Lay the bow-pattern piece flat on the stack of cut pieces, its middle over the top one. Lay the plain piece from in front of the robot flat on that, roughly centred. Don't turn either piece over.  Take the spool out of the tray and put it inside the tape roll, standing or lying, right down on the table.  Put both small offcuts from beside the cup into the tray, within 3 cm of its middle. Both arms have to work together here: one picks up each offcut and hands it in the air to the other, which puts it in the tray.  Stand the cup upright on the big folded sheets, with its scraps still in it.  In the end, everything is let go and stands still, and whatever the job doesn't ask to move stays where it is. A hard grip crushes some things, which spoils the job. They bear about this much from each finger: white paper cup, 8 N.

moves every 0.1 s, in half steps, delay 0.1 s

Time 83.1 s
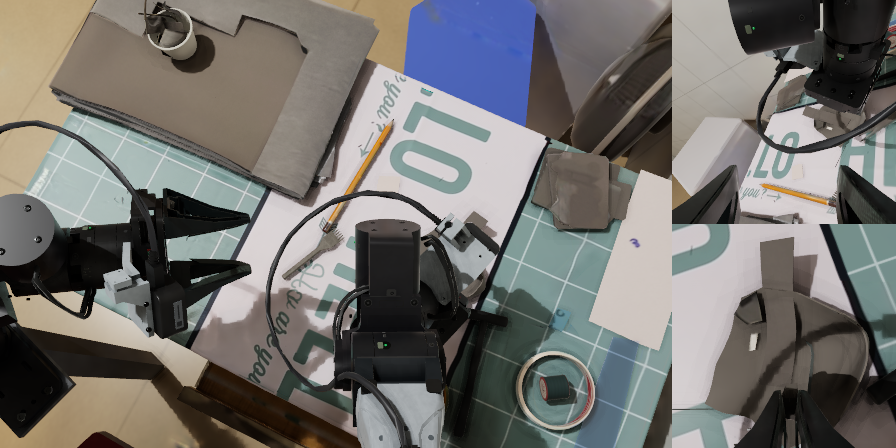C577 R530698282537583542574501433009 L481662284597519512498562422049

hold
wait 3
R500506500
R503514501
R504524499
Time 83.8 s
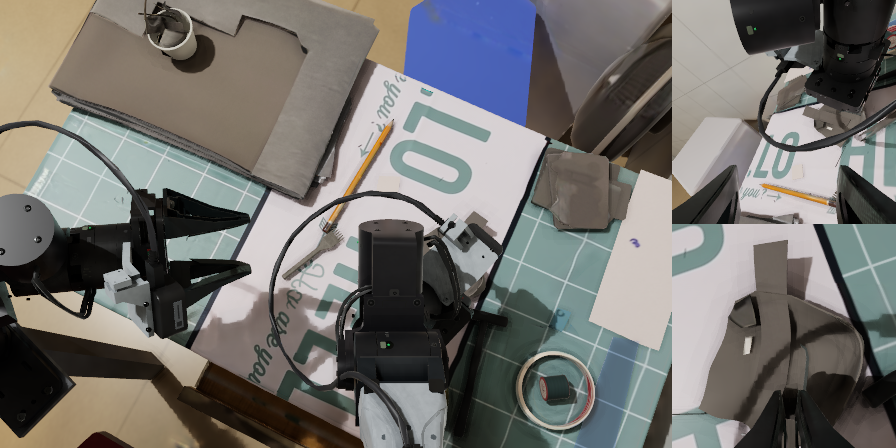C577 R531698282537583542574501433008 L481662284597519512498562422049

R504532499
R503528501
R501516502
R498504504501500502514
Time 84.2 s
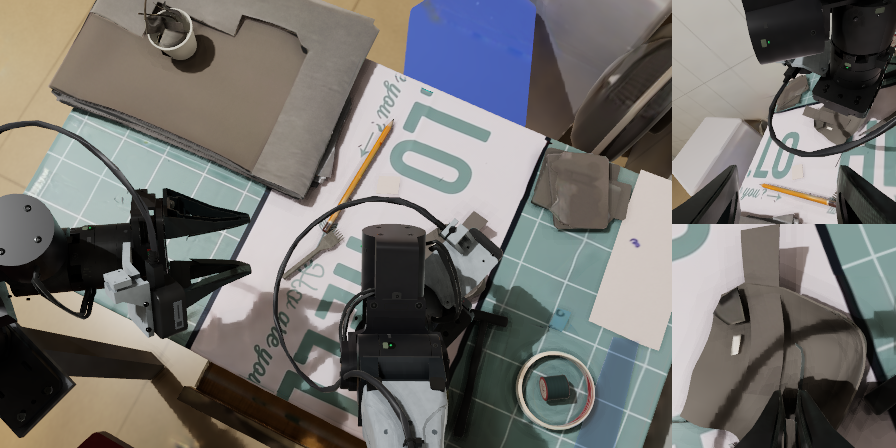C577 R532702282538583541574500432008 L481662284597519512498562422049

R499500503501500502509
hold
hold
hold
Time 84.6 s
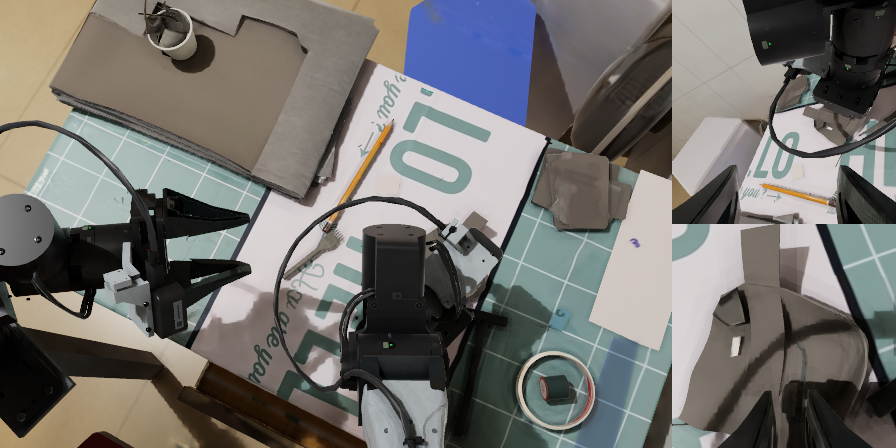C577 R532702282538583541574500432018 L481662284597519512498562422049

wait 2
R497468502
R498436501
R496404501
R498376504
R493374490506500501533
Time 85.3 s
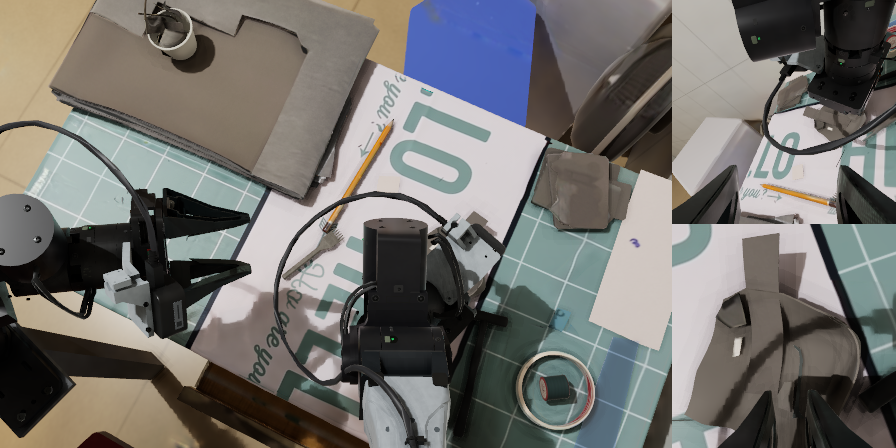C577 R532698282538584539574499432018 L481662284597519512498562422049

R489384476504500499533
R483400461503500501516
R481406457
R481414462
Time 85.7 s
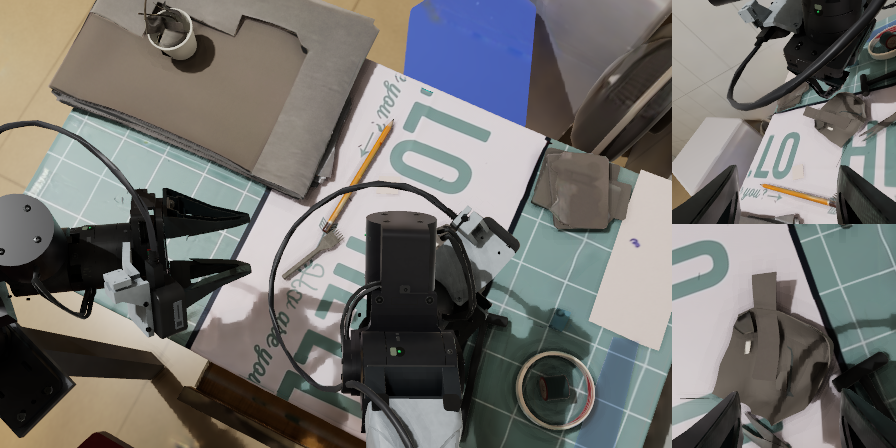C577 R532685280538584540574500432050 L481662284597519512498562422049

R480418467
R484436477
R488450486
R493456493
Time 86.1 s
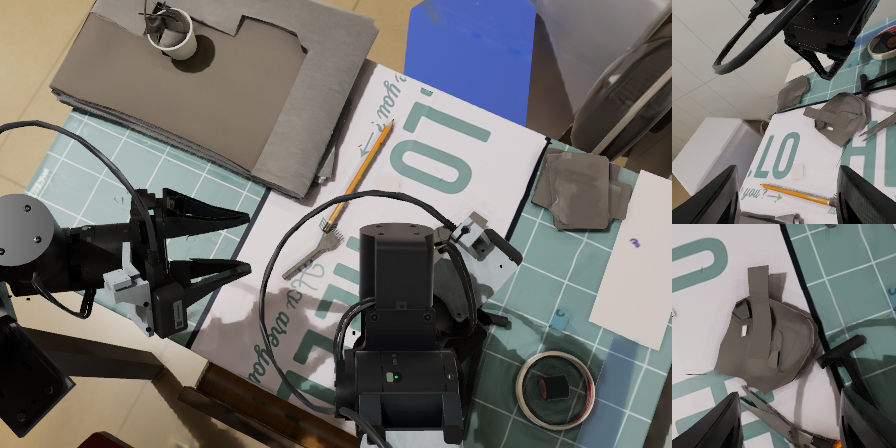C577 R530679275537584539574499432050 L481662284597519512498562422049

R493458497506500498500
R492456498507500500500
R493456500509500499500
R494458502509500499500
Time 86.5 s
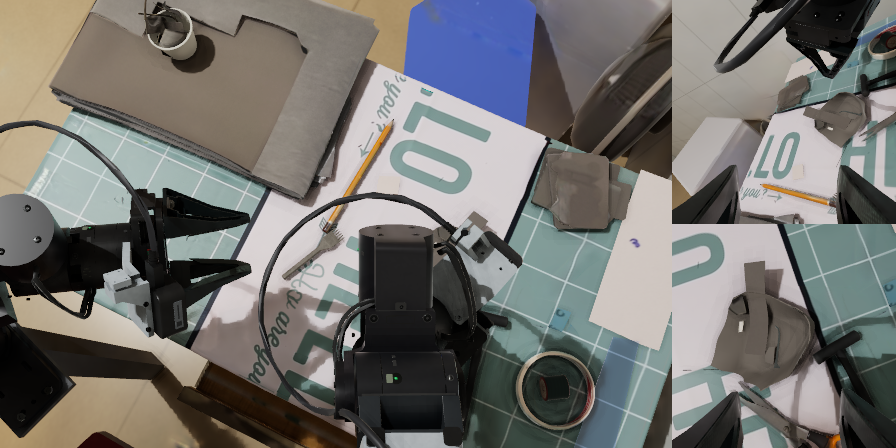C577 R530678275537585538574499433050 L481662284597519512498562422049

R497470502506502498500
R500486500
hold
R502510496
